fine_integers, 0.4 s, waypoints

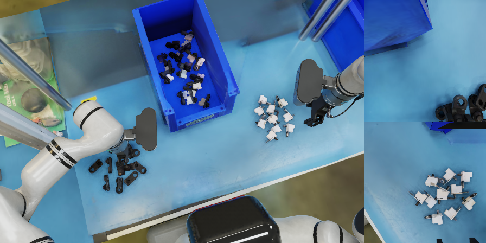R 265 -353 118, 0 0 -100, 86 -52 0, 44. L 330 159 41, 0 0 -100, -97 25 0, 20. Camera 134 53 908, 26 -8 -96, -30 -95 0
26543,-35309,11777,27327,15397,14,4395,32976,15870,4073,19295,-24784,42,2026

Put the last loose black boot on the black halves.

26526,-35321,11773,27331,15402,28,4472,32870,15974,3283,19279,-24784,21,3082
